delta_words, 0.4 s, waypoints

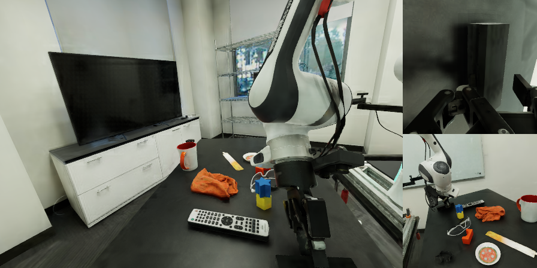R 161 312 213, -9 76 -65, -9 -65 -75, 50. Camera 360, -4 28 96, 99 12 0

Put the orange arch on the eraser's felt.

R right 7 up 50 away 33 tipaway 1 cw 1 tipright 2 close 1
